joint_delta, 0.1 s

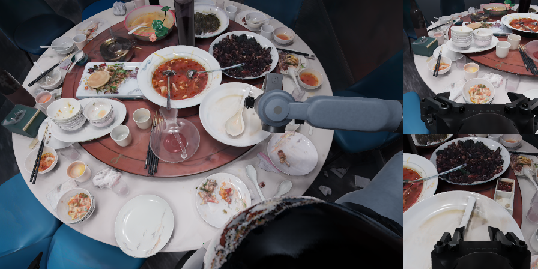R joints -125 -17 89 126 139 2 76, 484 -356 207, 58 -31 -76, -50 -86 -3, 42. L joints 131 -51 -111 -123 -52 34 50, 304 447 250, 76 -31 -57, -39 -92 -1, 103. Camera 91 48 886, 45 -21 -87, -43 -90 0

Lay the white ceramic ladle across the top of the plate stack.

R510332492470592674595501
